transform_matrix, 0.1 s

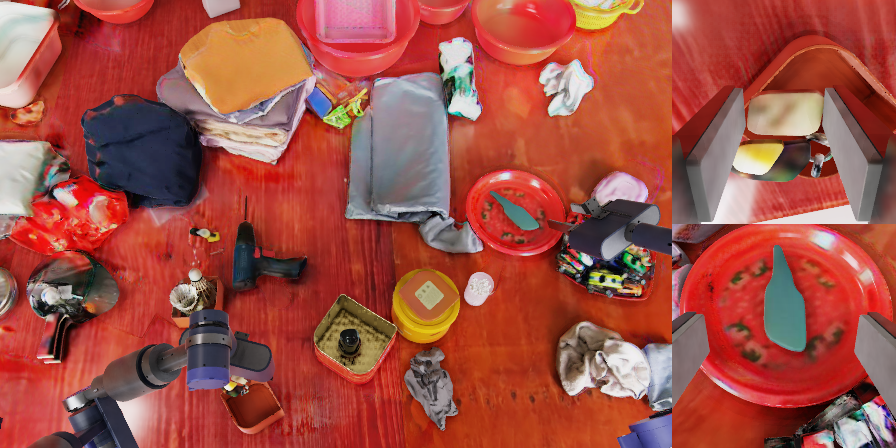R 582 -521 156, 60 40 -69, 55 -83 -1, 63. L 270 166 129, 0 1 -100, -28 -96 0, 33. Camera -20 -24 1284, 47 0 -88, -3 -100 -1
right matrix: 0.579 0.551 0.601 0.582 0.378 -0.834 0.401 -0.521 0.722 -0.005 -0.691 0.156; gripper: 0.063
left matrix: 0.961 -0.276 -0.005 0.270 -0.276 -0.961 0.006 0.166 -0.006 -0.004 -1.000 0.129; gripper: 0.033

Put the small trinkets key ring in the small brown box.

right matrix: 0.579 0.551 0.601 0.582 0.378 -0.834 0.401 -0.522 0.722 -0.005 -0.692 0.155
left matrix: 0.966 -0.258 -0.003 0.236 -0.258 -0.966 0.008 0.152 -0.005 -0.007 -1.000 0.120; gripper: 0.028
